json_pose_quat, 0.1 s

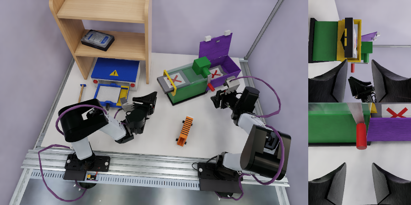R 352 -301 119, 83 41 -38, 45 -90 1, 45. L 300 20 164, 99 -13 -3, 3 0 100, 39. Camera -180 0 888, 52 2 -85, 6 -100 2
{"right": {"position": [0.352, -0.301, 0.119], "rotation": [0.125, -0.807, -0.192, -0.544], "gripper": 0.045}, "left": {"position": [0.300, 0.020, 0.164], "rotation": [0.526, 0.539, 0.472, 0.458], "gripper": 0.039}}

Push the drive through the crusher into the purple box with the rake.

{"right": {"rotation": [0.125, -0.807, -0.192, -0.545]}, "left": {"position": [0.284, 0.065, 0.124], "rotation": [0.443, 0.635, 0.423, 0.470], "gripper": 0.038}}
